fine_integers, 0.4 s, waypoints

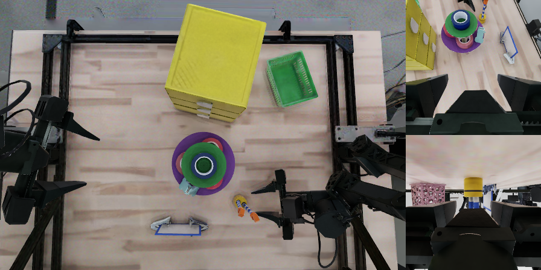R -145 -163 46, -9 94 -34, -100 -10 0, 53. L -13 205 300, -16 -59 -79, -97 26 1, 78. Camera 1 3 699, 8 -2 -100, 0 -100 2
-14464,-16288,4640,-15431,14037,10843,5331,-1282,20526,30024,15673,-20371,5241,7839

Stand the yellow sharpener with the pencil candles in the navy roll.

-14826,-12305,3134,-15463,14036,10835,5372,-1287,20524,30034,15679,-20375,5232,7900
